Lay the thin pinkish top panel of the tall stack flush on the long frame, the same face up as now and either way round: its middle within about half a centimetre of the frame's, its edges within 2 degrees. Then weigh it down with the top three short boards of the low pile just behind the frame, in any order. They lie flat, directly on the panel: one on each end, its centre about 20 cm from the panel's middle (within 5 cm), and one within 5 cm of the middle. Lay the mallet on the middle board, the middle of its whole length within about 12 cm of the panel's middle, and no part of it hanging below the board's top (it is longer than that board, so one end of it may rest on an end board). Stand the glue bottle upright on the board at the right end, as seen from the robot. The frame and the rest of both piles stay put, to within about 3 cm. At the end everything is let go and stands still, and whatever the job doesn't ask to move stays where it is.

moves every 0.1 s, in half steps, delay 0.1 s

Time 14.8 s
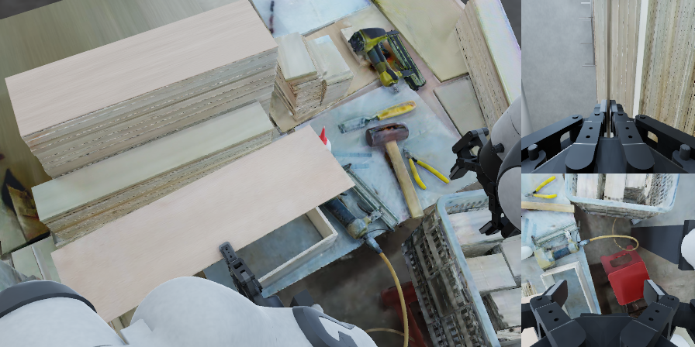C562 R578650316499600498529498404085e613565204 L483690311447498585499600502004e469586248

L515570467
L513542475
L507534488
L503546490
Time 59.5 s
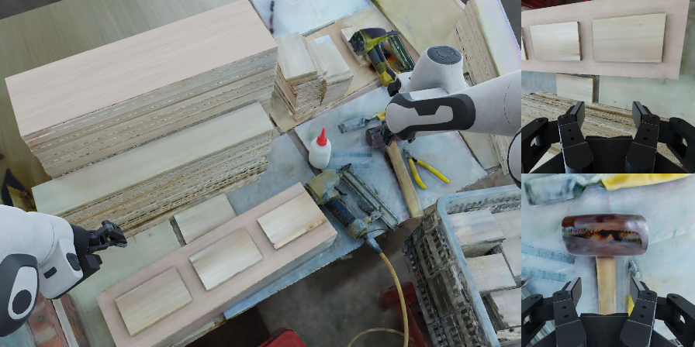C562 R593752409500600500598500520055e607619318 L424709315526594522419534452055e394578215

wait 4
R500516504500498500500
R499532509500496500500
R499540509
R499532506
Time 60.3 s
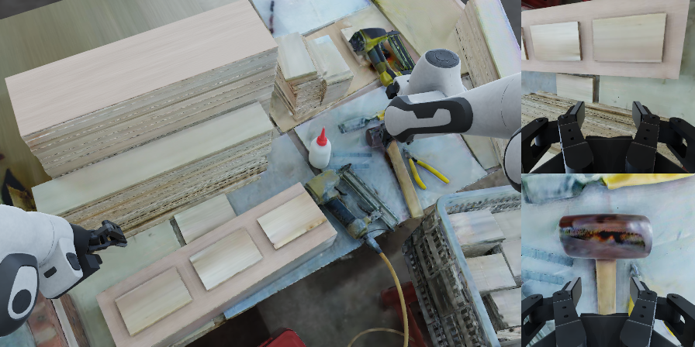C562 R593758410499600500598501521055e607622318 L424709315526594522419534452055e393578215

R500518504
R501514503
R502516501
R502516501
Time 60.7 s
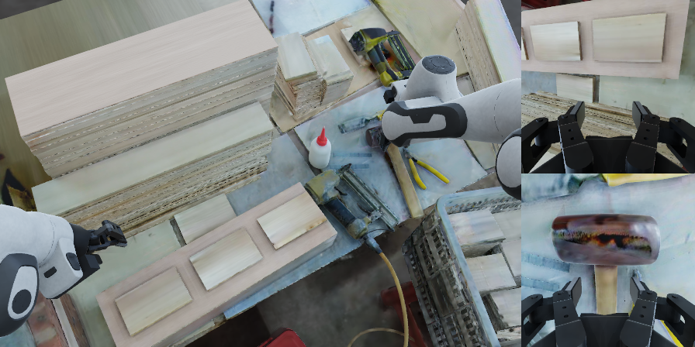C562 R593762410499600500598501521055e607626319 L424709315526594522419534452055e393578215

R500514504
R500512504
R501510503
R502508501
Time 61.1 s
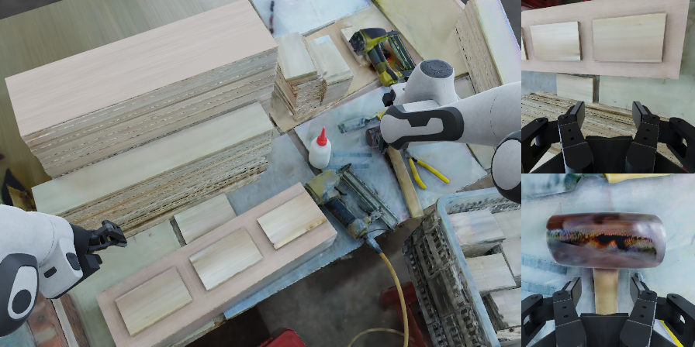C562 R593764410499600500598501521055e607629319 L424709315526594522419534452055e393578215

hold
hold
hold
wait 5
R500500500498500499460
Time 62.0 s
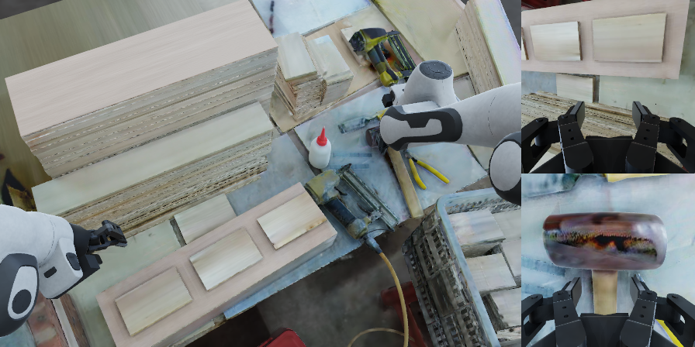C562 R593765410500600500598500522055e606629320 L424709315526594522419534452055e393578215

R500500500500500500460
R499500502500500500460
R500500500500500500460
R500500500500500500466
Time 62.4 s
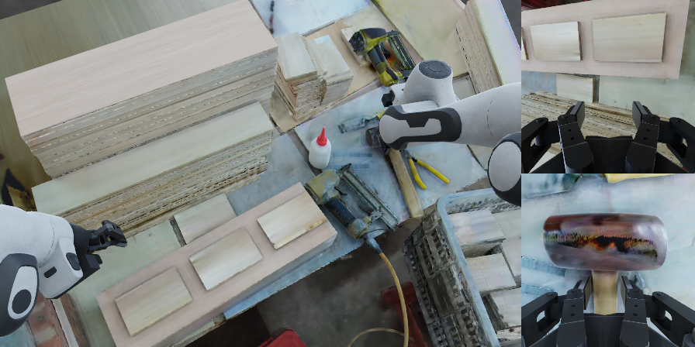C562 R593765410500600500598500522028e606630320 L424709315526594522419534452055e393578215

R500500500500500500472
R500494500500500500472
R500490500500500500472
R499472495
R497454493
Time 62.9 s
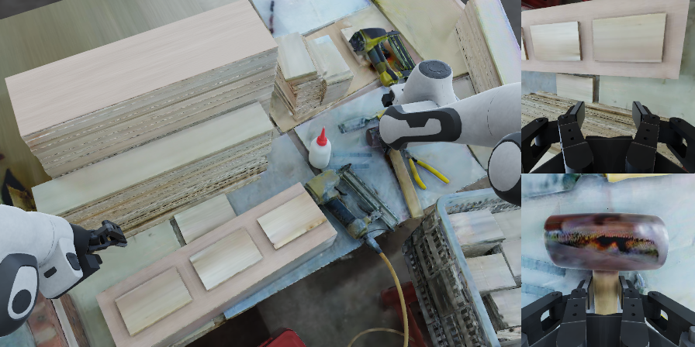C562 R593764410500600499598500522028e606627319 L424709315526594522419534452055e393578215

R493426489
R491414488
R490396482
R491386480
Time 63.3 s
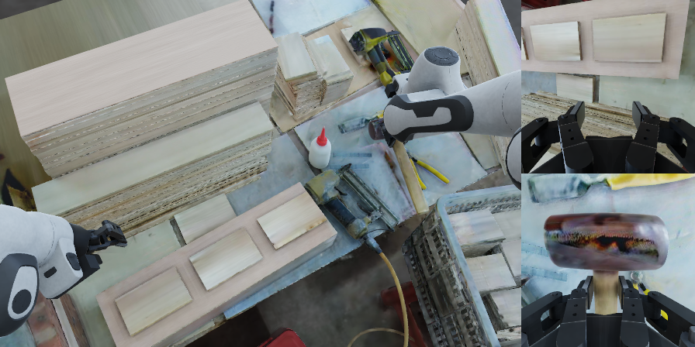C562 R591748408500600500598500522028e606615316 L424709315526594522419534452055e393578215

R492428486
R496476491
R498512499
R500506504
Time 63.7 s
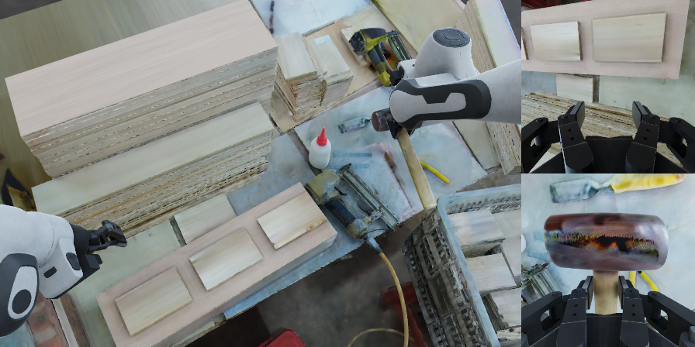C562 R591740406500600499598501522028e607606313 L424709315526594522419534452055e393578215

R500488507
R500488504
R499496497
hold
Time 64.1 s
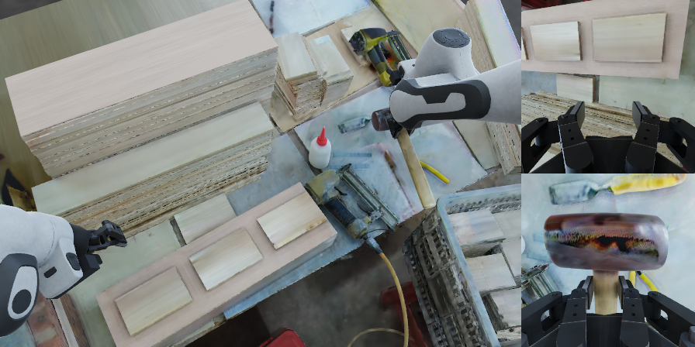C562 R591739406500600499598500522028e607606313 L424709315526594522419534452055e393578215

hold
hold
hold
hold
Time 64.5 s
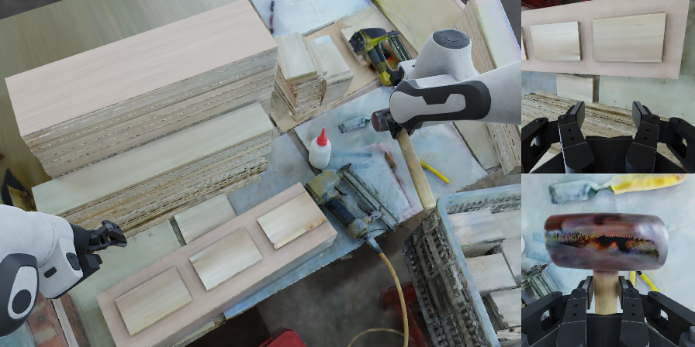C562 R591739406500600500598500522028e606605313 L424709315526594522419534452055e393578215

hold
R484496483500506500490
R470492465500512500490
R454488449500512500490
R450486447500514500490
R457486451501516498490
